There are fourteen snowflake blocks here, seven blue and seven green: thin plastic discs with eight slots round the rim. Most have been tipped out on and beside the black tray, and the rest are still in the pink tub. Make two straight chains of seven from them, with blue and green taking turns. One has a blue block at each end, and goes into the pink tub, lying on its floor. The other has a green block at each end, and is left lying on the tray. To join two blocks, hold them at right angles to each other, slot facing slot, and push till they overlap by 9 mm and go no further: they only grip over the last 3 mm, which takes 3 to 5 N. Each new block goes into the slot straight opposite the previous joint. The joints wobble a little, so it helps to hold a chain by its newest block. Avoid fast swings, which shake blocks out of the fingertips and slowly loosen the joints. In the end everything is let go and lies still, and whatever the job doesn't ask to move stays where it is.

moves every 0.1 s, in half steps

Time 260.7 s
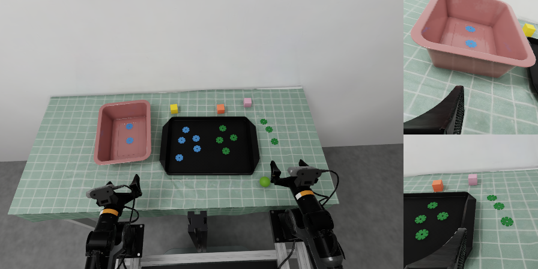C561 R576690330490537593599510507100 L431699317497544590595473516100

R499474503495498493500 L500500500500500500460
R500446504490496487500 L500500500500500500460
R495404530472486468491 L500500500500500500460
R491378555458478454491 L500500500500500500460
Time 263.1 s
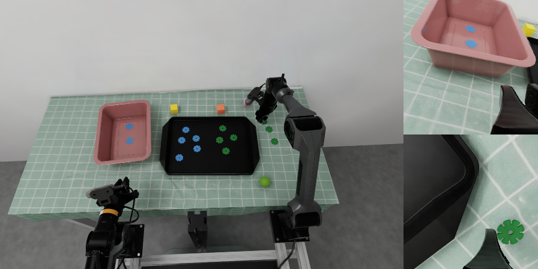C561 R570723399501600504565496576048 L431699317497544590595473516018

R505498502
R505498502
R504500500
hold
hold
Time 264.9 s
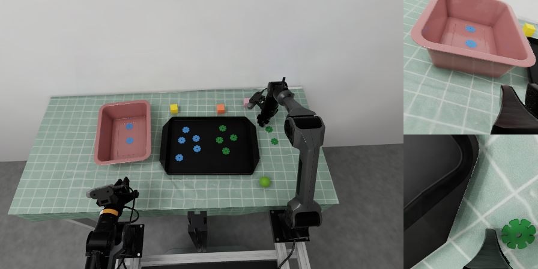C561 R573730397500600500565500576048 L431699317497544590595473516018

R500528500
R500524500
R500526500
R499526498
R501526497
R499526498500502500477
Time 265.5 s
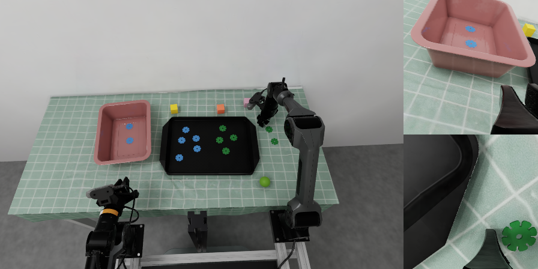C561 R573731398500600500565500576042 L431699317497544590595473516018

R501526497500502500477
R502526499499500498489
R503526497499500498494
R503524497499500498494
R501524497499500498494
R503524497499500498504
R503524497
R503524497
R503524497
R501524497
R501524497
R503524497
R503524497
R503502497
R503480497
R487450494502498499500
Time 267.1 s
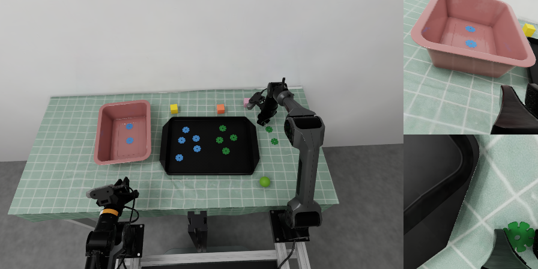C561 R573730398499600500565500576032 L431699317497544590595473516018

R473418491506496500500
R427406477511492500500
R384412462513490501500
R356444440510488503500
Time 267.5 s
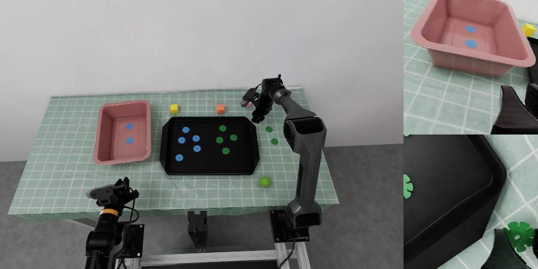C561 R561719393499600505561497579032 L431699317497544590595473516018

R350468430506488504500
R354486424505488502500
R358494418503490503500
R364502410501490504500
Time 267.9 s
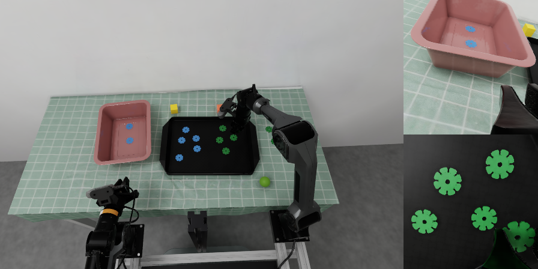C561 R537719380498600504555498584032 L431699317497544590595473516018

R368504405501490502500
R373510401498490501500
R376514396498490501500
R401520412497494497500
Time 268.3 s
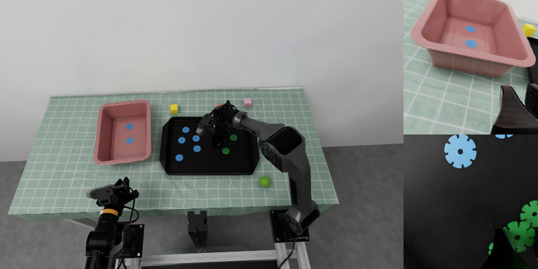C561 R516722363498600502548499588032 L431699317497544590595473516018

R426526426494498496500
R462532457496502495500
R483532483
R492526497
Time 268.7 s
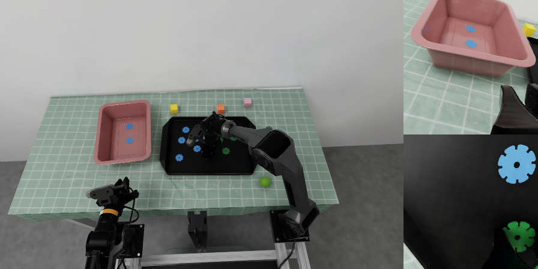C561 R510728356500600499548500588032 L431699317497544590595473516018

R496522500
R497512499
R497502499
R497500497500500500517
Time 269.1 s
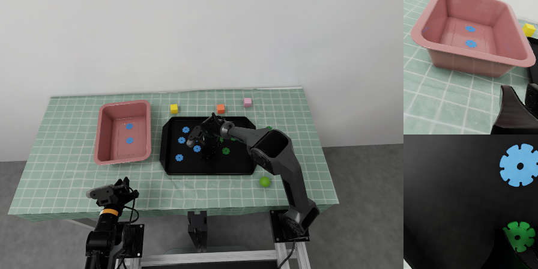C561 R510730356500600499548500588034 L431699317497544590595473516018

R497500499501500502517
R497498499501500502510
hold
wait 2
R499486498
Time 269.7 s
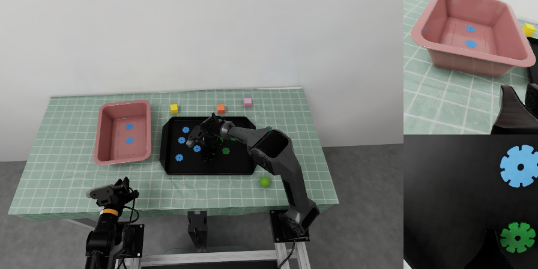C561 R509730356500600500548500588047 L431699317497544590595473516018

R499472498
R501458497
R499444498
R498452501
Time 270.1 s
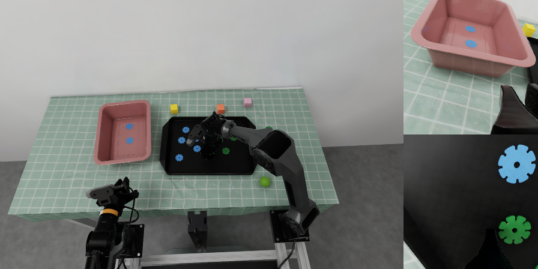C561 R510726356500600500548500588047 L431699317497544590595473516018

R497466503
R496478501
R498482501
R496482501
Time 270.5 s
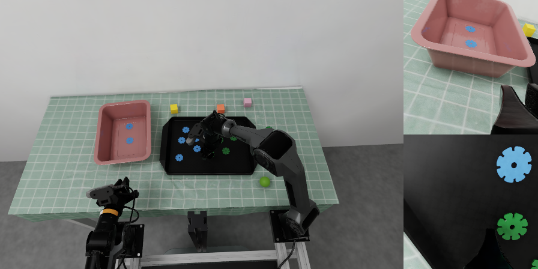C561 R510725356500600500548500588047 L431699317497544590595473516018

R496482501
R497484503
R498490501
R500496500
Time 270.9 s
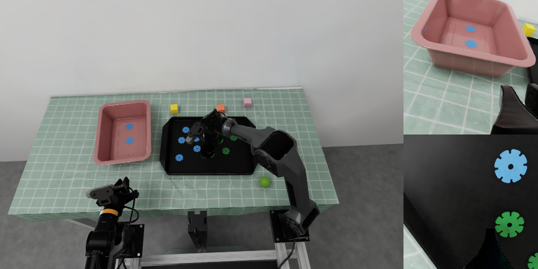C561 R509723356500600500548500588047 L431699317497544590595473516018

hold
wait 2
R500488500 L503474503494506507500
R500476500 L507446506486512514500
R500456500 L517408528471528531505
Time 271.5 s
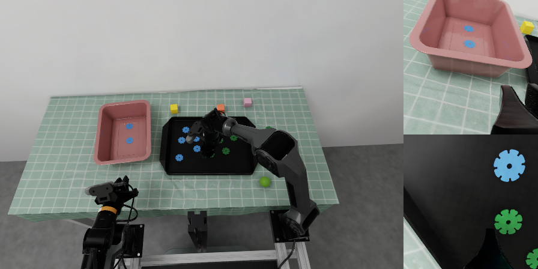C561 R509720356500600500548500588047 L431694317499549587596477514019

R498440501 L527388547460542546505
R528446543522486500500 L538396575454554552508
R558456587543474500500 L543414593453560555506
R581474614562458499500 L556448609453566551508
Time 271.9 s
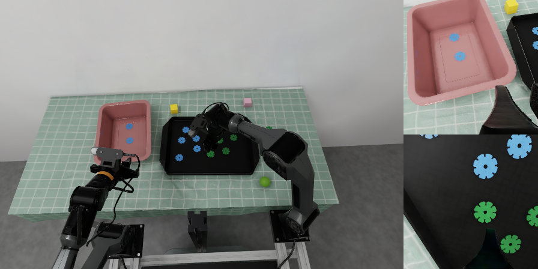C561 R514711362498599512542490590047 L437677330504570571599507487028

R591486621569448496500 L566472618454566546506
R581488602569438495500 L577504625457568543508
R567486583568434493500 L584524626458570540506
R548482556564428492495 L589554618458570536508
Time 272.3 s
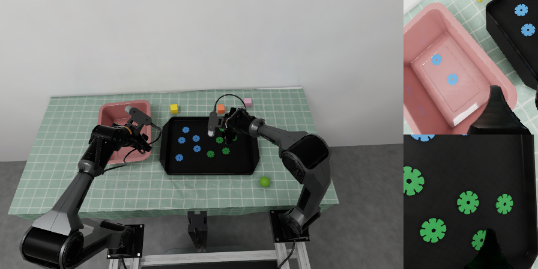C561 R528710378490589545512456589046 L449679352507588547582522447039

R535478534561426491495 L592568610461570532506
R517478504557422493492 L594590592463568527508
R503478481554420494494 L592604582465566525506
R487480449551418497492 L589616564466562522500
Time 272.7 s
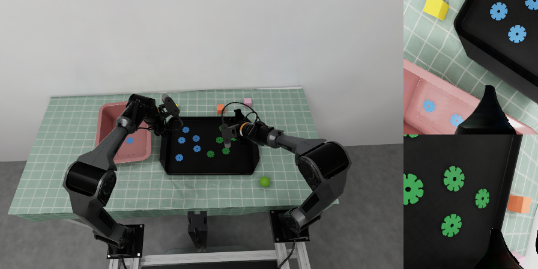C561 R532707378470573562476432569037 L463695369505597525552519417048

R475480426548418501494 L587624552467560519500
R463478394546418508492 L576622535471552514500
R455476374544418513494 L566614521476546509500
R450470356541422518492 L546586508483532507500
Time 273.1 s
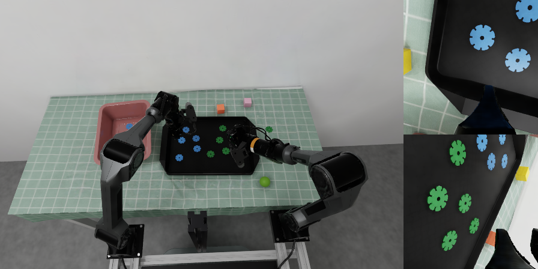C561 R528704361440556557455418535026 L475716376501600509526508404048

R448466346539426523494 L532562500488520503500
R452464356534438525492 L519530499494510500500
R456462367529446525494 L513508499
R464470402521462522500 L513498499
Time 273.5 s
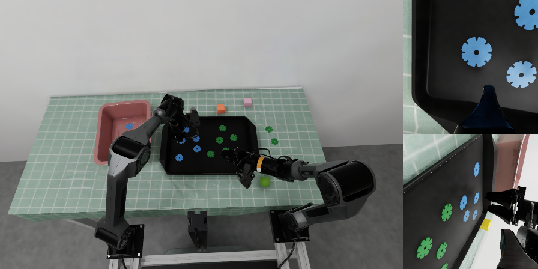C561 R521699339418539541459409504017 L476722376499600505520505402048

R467480431513474516500 L512496497
R478490461506486510500 L511496496
R488498479502494506500 L509496496
R496504489 L507496497
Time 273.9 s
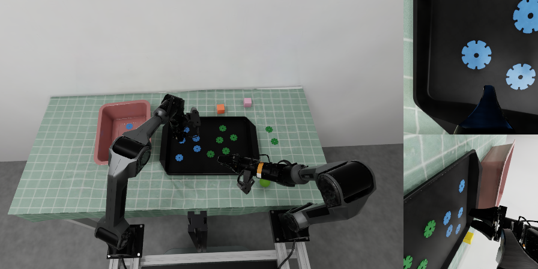C561 R518696334413532536464407495017 L477722376500600505519505402048

R499506492 L505498496
R499506492
R499506492495498504500
R500504494
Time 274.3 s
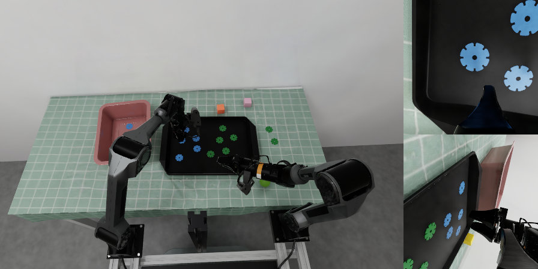C561 R517697333412532536465407496017 L478722376500600505519505402048

R499502496
hold
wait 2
L500510494
L501520487496500500500
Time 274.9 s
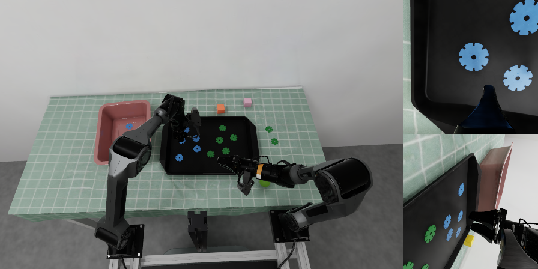C561 R517697332412531535465406497017 L478722375500600504519504402048

L501536480494500500500
L502544482491500499500
L502540489
L500530496
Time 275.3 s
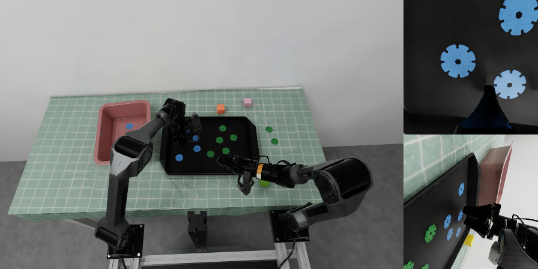C561 R517697333412531535465406497017 L478727372500600499519499402048

L500530500
L501536502
L499534503
L498530501
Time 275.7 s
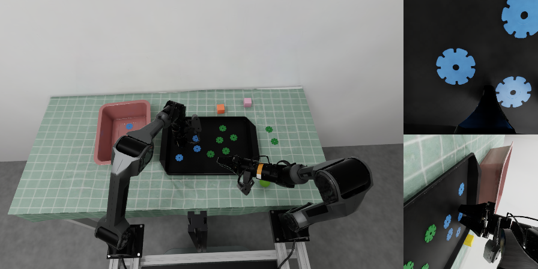C561 R517697333412531535465406497017 L478730372500600499519499402048

L498526501
L498528501
L498528501
L498528501
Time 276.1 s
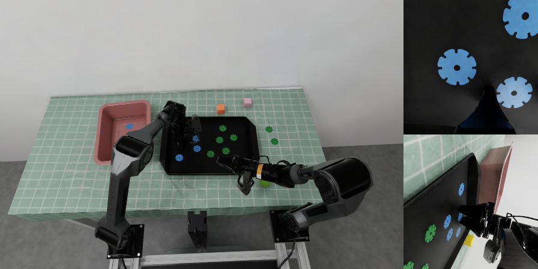C561 R517697333412531535465406497017 L478730373500600500519500402048

L497528499500500500477
L497528499500500500477
L497526497501500502489
L497526497501500502494
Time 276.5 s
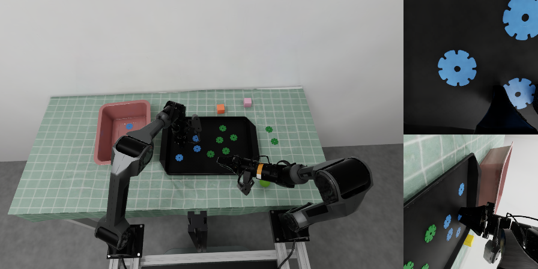C561 R517697333412531535465406497017 L478730373501600500519500402032

L497526497501500502494
L497526497501500502494
L497526497499500503504
L497526497
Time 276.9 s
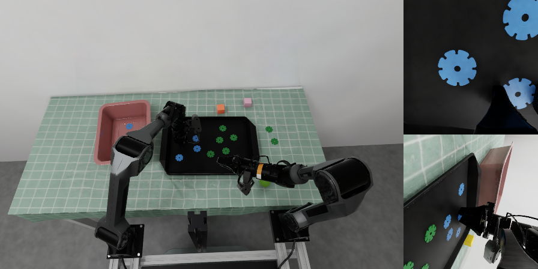C561 R517697333412531535465406497017 L478730373501600500519500402032

L497526497
L497526497
L497526497
L497526497
L497526497
L497526497
L497504497
L497484497
L507458480501510497500
L521434466505518491500
L542416438509530484500
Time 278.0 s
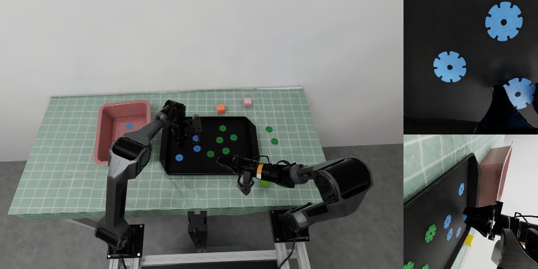C561 R517697333412531535465406497017 L480724369503600501513501401032

L557414415510538477500
L569418402511544474500
L573422401513544473500
L578426403515544473500
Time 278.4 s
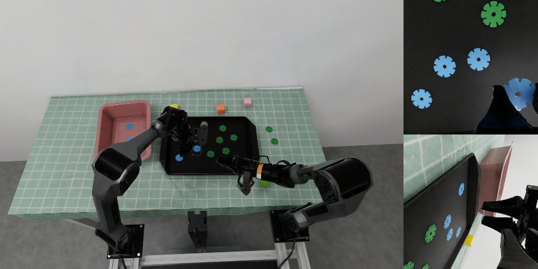C561 R517697333412531535465406497017 L491710352517598503489505401032

L580428402514544471500
L576440419512536476500
L571452436510528481500
L554468462506514489500
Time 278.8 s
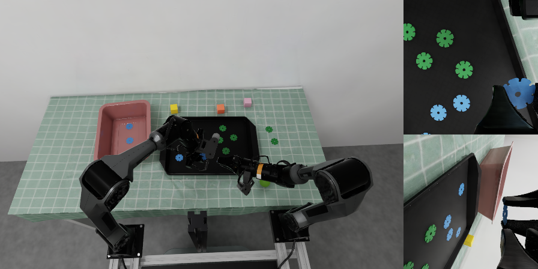C561 R517697333412531535465406497017 L503700339530595503469512406032

L541480478504504494500
L524488495
L512490504503496497500
L504494509503496497500
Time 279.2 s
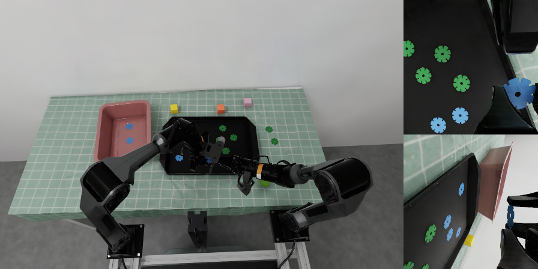C561 R517697333412531535465406497017 L507699336531595502467513406032

L503494507
L503494507
L502494510
L501496508
L500496506
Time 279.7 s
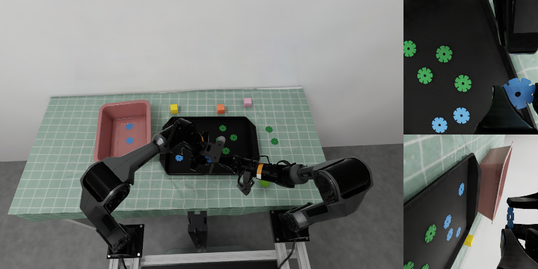C561 R517697333412531535465406497017 L507699336532595503468514406032

L500496506
hold
hold
hold
R492498501501502502500
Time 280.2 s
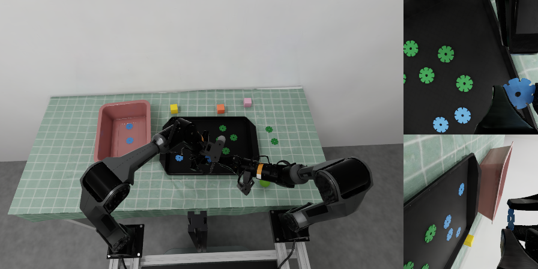C561 R517697333412531535465406497017 L508699337532595504469514406032

R484498502501504502500
R478498504501506504500
R478500509501508504500
R477502513501506504500
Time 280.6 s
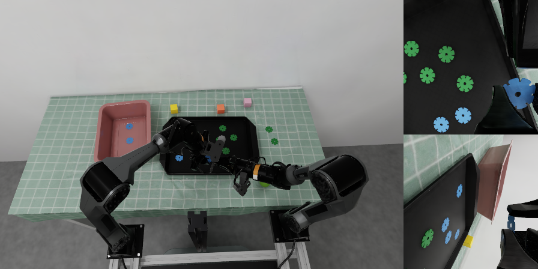C561 R514698332412531537466406498017 L508698337532595504469515406032

R476502516
R474500517
R474498517
R478498515
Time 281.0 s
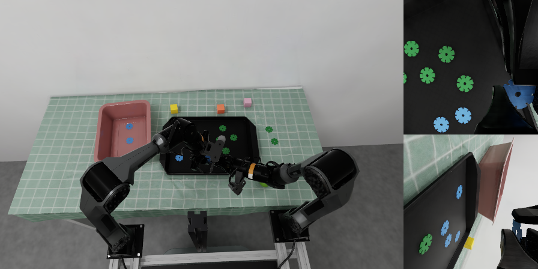C561 R511699334413530538467406498017 L508698337532595504469515406032

R482498514
R487496511
R490494508
R494494507503500501483
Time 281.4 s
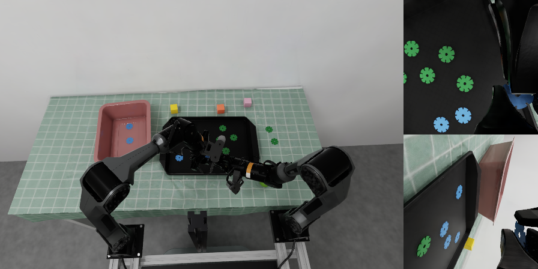C561 R509699335412530538467406498011 L508698337532595504469514406032

R493494505503500501483
R497498503
R499502503
R500502504
R500502504
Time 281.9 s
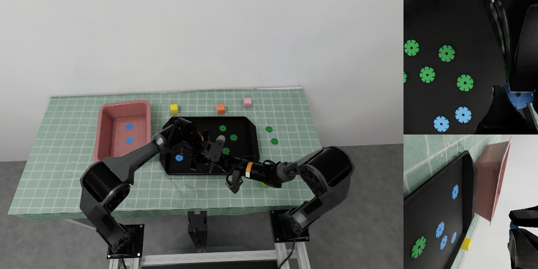C561 R509698335412529538468405497001 L507699337532595504469515406032

hold
hold
hold
hold
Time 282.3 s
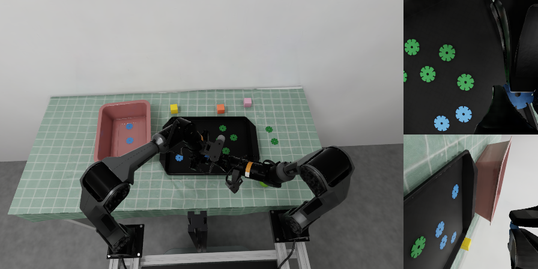C561 R508698335412529538468405497001 L507699337532595504469515406032

L501500497500500500517
L501500497500500500517
L501500497500500500510
R497494499 L501502497
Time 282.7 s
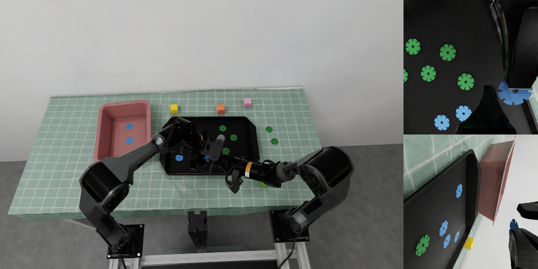C561 R509699336413531538466406498001 L507698337533594504469515406047

R497494499
R497494499
R497494499 L474496506
R497494499 L448490516
R500494494482504509500 L451492513
R501496487463510515500 L465500505
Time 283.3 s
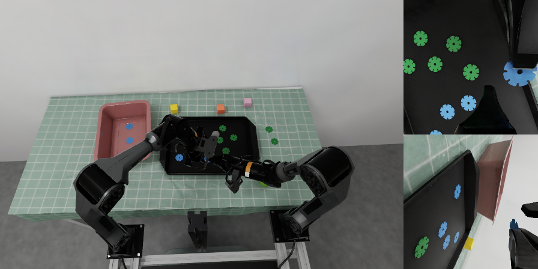C561 R509699336413530538469405502001 L503696340534594507470518406047

R500494478437516525500 L483506496
R504496471419518530500 L490508491
R506500466407520530500 L491508493
R506504461403518532500 L491506495
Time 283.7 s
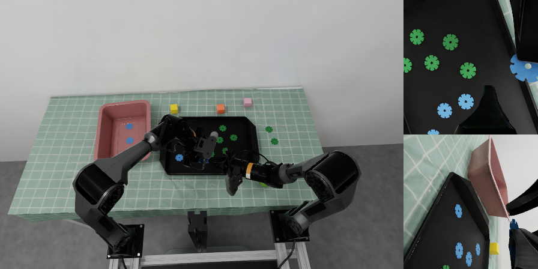C561 R508696332411530535488412545001 L502696339533594505469516406047

R505504459403518532500 L491520514499504509500
R505502459403520532500 L487534533500506515500
R506498461403520532500 L511570562500514528500
R506498461404520533500 L533596584503518540500
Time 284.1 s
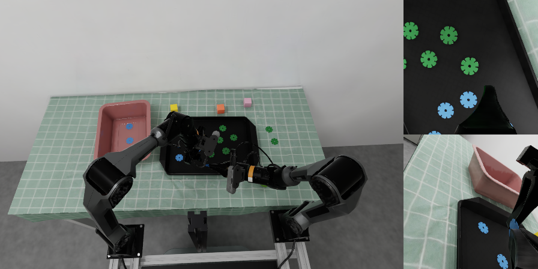C561 R509696327410531530511448585001 L502703345525597502464512407047

R505498464417516528500 L542608580503520542500
R505496470430514525500 L543606565505518541500
R503496480459508516500 L529584540505512528500
R503498486480504508500 L516564524503506518500
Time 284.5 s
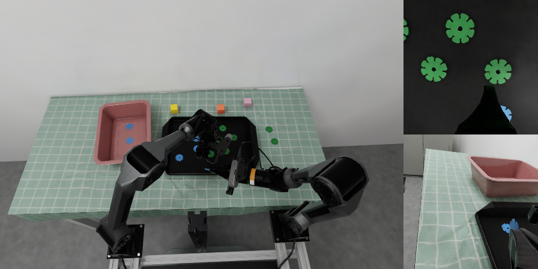C561 R509695324408530527523484596001 L508720354506600501454504411047

R503498490494500502500 L507534512504504509500
R503500492 L506514509
R503500492 L505502507
R503500492 L507500506
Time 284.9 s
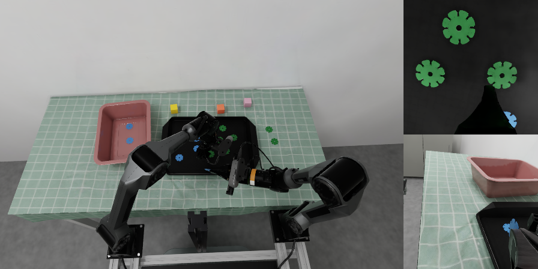C561 R509695324408529527523485596001 L508723355504600501453503412047

R502500493 L507502506
R500500496 L505502507
L504502505
L502502506
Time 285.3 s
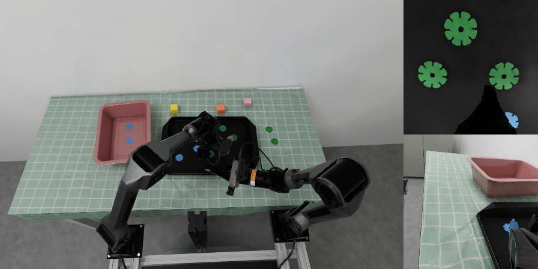C561 R509695323408529527523485596001 L509723355503600502452503412047

L503500503
hold
hold
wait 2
L503508501498498501500
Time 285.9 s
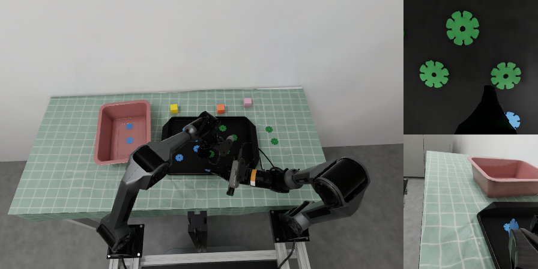C561 R509695323408529527523485596001 L509723355503600503452504412047

L506516500496496501500
L508526499494496502500
L507532497491496506500
L505526496493496505500
